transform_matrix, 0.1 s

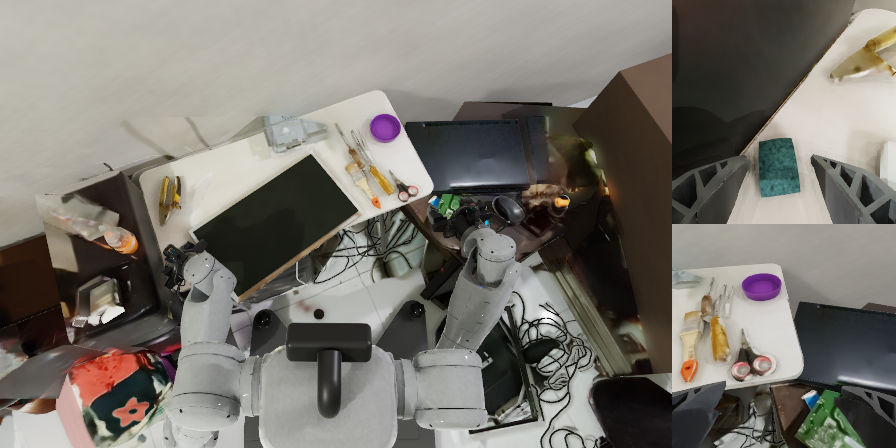R 459 -297 133, 78 23 -58, 26 -96 -3, 79. L 337 430 25, 38 61 -70, 84 -54 -1, 43. Camera -19 -9 1272, 35 0 -94, 1 -100 0
right matrix: 0.568 0.263 0.780 0.459 0.129 -0.964 0.232 -0.297 0.813 -0.031 -0.582 0.133; gripper: 0.079
left matrix: 0.385 0.840 0.383 0.337 0.582 -0.543 0.605 0.430 0.716 -0.010 -0.698 0.025; gripper: 0.043

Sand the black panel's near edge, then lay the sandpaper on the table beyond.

left matrix: 0.384 0.840 0.383 0.337 0.583 -0.542 0.606 0.431 0.716 -0.009 -0.698 0.019
